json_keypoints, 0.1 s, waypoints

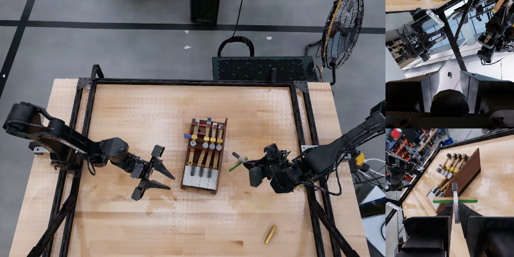R -33 -181 135, 36 71 -60, 56 -68 -47, 8. L -111 76 183, -43 -90 -2, 83 -41 38, 26. Camera -321 20 1040, 42 -1 -91, 1 -100 2
{"right": {"points": [-75.7, -266.5, 207.3, -40.4, -171.4, 141.7, -24.9, -190.3, 128.6]}, "left": {"points": [-59.7, 184.3, 185.5, -92.2, 66.7, 191.8, -130.7, 85.5, 174.1]}}

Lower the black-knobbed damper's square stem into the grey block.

{"right": {"points": [-112.8, -254.2, 204.4, -83.8, -148.9, 153.7, -70.4, -159.5, 143.3]}, "left": {"points": [-90.7, 154.9, 190.0, -124.6, 37.8, 199.0, -163.1, 56.8, 180.8]}}
